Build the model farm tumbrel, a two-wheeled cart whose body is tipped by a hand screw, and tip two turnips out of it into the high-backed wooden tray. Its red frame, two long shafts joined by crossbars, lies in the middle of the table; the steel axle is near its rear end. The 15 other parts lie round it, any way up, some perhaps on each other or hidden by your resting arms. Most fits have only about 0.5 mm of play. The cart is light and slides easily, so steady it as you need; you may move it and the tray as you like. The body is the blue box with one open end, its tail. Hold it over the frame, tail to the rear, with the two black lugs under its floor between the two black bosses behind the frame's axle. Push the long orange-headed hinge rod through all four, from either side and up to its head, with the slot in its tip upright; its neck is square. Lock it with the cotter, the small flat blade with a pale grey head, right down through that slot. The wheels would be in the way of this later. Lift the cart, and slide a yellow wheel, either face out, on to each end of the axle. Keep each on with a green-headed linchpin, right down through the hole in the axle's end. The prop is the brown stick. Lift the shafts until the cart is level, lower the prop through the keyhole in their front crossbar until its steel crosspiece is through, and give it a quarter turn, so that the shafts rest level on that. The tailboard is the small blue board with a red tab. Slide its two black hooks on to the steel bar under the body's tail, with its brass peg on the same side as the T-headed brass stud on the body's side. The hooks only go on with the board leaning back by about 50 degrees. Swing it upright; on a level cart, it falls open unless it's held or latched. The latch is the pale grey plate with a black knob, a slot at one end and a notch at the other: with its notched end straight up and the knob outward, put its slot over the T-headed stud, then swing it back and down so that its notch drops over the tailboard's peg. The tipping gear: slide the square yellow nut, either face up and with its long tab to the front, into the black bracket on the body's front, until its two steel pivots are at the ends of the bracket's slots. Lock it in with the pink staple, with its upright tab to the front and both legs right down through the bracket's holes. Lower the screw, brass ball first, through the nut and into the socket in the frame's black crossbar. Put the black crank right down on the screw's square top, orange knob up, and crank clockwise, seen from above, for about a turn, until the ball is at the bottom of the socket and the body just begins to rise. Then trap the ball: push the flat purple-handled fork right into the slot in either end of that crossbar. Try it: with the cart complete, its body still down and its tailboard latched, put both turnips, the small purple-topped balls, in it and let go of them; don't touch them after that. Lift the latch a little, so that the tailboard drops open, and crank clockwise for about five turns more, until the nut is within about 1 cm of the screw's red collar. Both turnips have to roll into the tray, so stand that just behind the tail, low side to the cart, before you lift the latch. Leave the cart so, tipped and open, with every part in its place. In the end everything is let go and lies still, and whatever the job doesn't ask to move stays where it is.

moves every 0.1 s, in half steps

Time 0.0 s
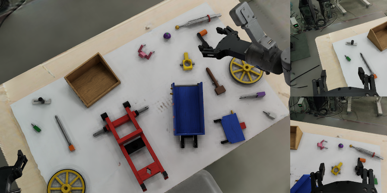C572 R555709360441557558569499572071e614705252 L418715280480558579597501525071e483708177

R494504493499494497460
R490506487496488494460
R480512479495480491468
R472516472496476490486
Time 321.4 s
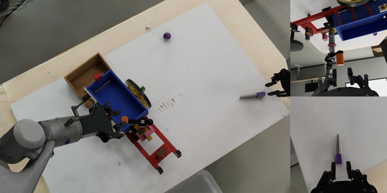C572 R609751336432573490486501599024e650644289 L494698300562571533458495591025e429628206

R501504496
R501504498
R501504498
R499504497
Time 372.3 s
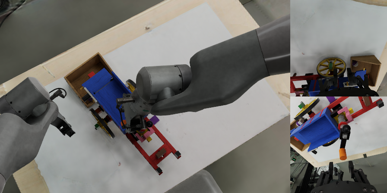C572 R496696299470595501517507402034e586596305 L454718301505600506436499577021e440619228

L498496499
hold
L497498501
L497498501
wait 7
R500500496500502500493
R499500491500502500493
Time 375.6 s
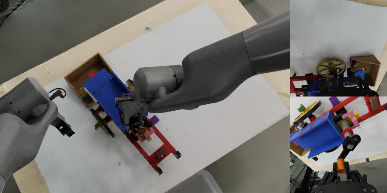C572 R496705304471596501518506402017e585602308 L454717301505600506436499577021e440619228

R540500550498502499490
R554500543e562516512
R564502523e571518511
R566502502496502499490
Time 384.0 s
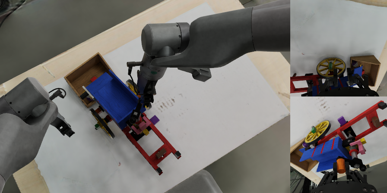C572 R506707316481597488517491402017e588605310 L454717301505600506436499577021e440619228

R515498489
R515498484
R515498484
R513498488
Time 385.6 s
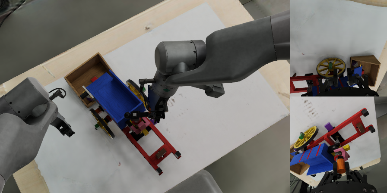C572 R512705304482598487516490402017e594604310 L454717301505600506436499577021e440619228

R480496436
R459498447498498499490
R445500459
R434504482e426490486
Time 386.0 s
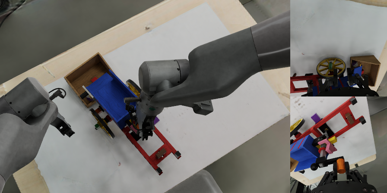C572 R503705294482597486516489402017e585604309 L454717301505600506436499577021e440619228

R430506498e422492484
R437508524501500498490
R442510537
R459512555
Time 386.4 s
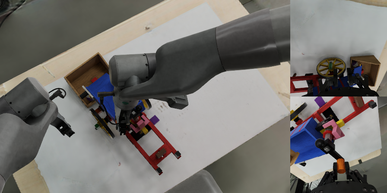C572 R491706300483598486517489402017e573605307 L454717301505600506436499577021e440619228

R473512562498500499490
R497512568
R513510565
R537506560498502499490
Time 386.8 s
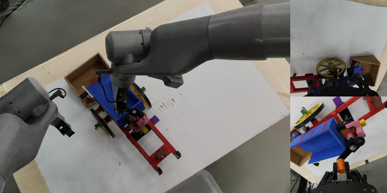C572 R491708312484597485518488402017e572607308 L454717301505600506436499577021e440619228

R551502550
R561498531
R567494511498502499490
R563492488e568500512
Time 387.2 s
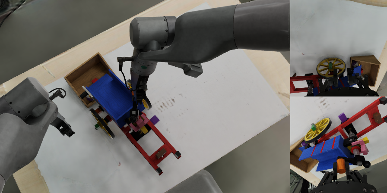C572 R504707317484598485516487402017e582606309 L454717301505600506436499577021e440619228

R559490472e569502510
R541490450496500500490
R530488441
R506490436
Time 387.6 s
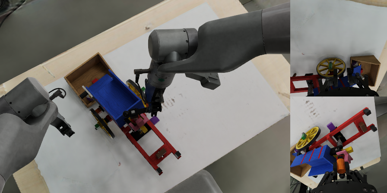C572 R511705308484597483516486402017e591605310 L454717301505600506436499577021e440619228

R490492434
R468494440499498497490
R456498453e445484487
R467500474e460482486
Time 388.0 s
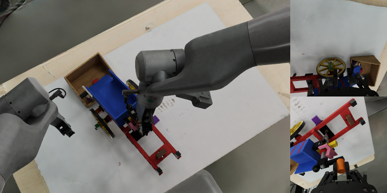C572 R505705296485597482516485402017e585603309 L454717301505600506436499577021e440619228

R473502493
R466504499
R465504497
R472504495
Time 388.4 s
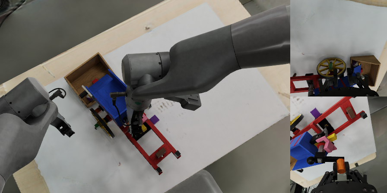C572 R499705296485597483516485402017e579603307 L454717301505600506436499577021e440619228

R482502497e477490489
R487502501e478488489
R489502506
R487502506
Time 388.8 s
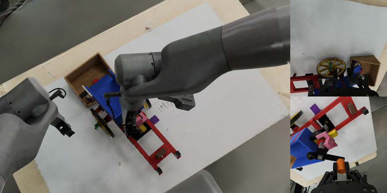C572 R496705296486597483516485402017e575602306 L454717301505600506436499577021e440619228

R487502506
R487504506
R488504504
R492502503
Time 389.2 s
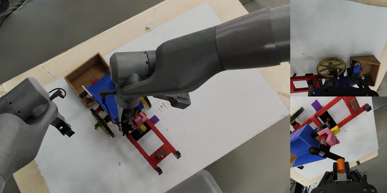C572 R494706297485597483516485402017e573603306 L454717301505600506436499577021e440619228

R496502500
hold
hold
hold
hold
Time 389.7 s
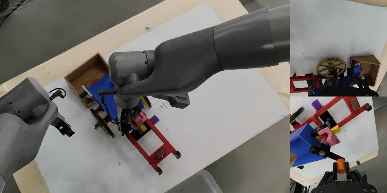C572 R494706298485597483516485402017e572603306 L454717301505600506436499577021e440619228

R500500500498500499514
R500500500498500499507
hold
hold
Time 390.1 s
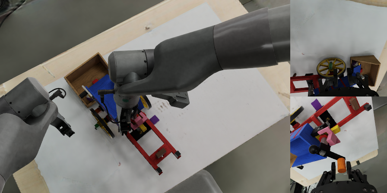C572 R493706298486597482516484403024e572603306 L454717301505600506436499577021e440619228

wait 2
R502494501
R502490501
R502480505
R503472508
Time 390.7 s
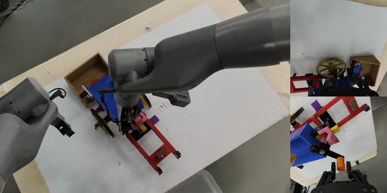C572 R494704298486597482516484403024e573602305 L454717301505600506436499577021e440619228

R507434514
R512398520
R503428519e521458478
R498474510e505478487
